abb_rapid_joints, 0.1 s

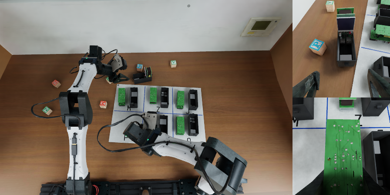R joints 56 95 48 -23 33 56, 262 -29 59, 61 -6 -79, -10 -99 -1, 35. L joints -3 149 131 -49 51 66, 554 89 82, 20 -79 -58, -98 -22 -4, 63. Camera -6 -3 899, 45 -2 -89, -3 -100 0
T_ROB_R: MoveAbsJ [55.7,94.6,48.5,-22.9,33.5,56.0], vmax, fine, tool0;
T_ROB_R: g_MoveTo 34.6;
T_ROB_L: MoveAbsJ [-3.0,149.1,130.8,-49.4,50.7,65.8], vmax, fine, tool0;
T_ROB_L: g_MoveTo 63.3;

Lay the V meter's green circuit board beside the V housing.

T_ROB_R: MoveAbsJ [55.9,99.1,45.5,-16.7,33.6,56.8], vmax, fine, tool0;
T_ROB_R: g_MoveTo 20.5;
T_ROB_L: MoveAbsJ [-6.6,156.5,135.2,-46.9,49.7,63.1], vmax, fine, tool0;
T_ROB_L: g_MoveTo 62.1;
